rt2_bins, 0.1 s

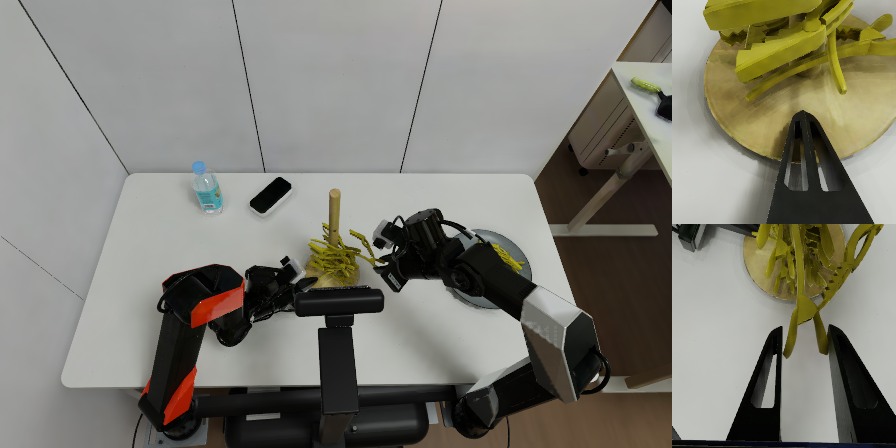R 247 -113 174, 37 55 -75, 82 -57 -1, 23. L 285 36 15, 54 -76 -37, -82 -57 -2, 0. Camera -151 5 953, 54 -2 -84, -1 -100 2

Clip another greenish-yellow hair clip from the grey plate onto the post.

0 128 127 128 128 128 128 255 128 128 128 128 128 128 255
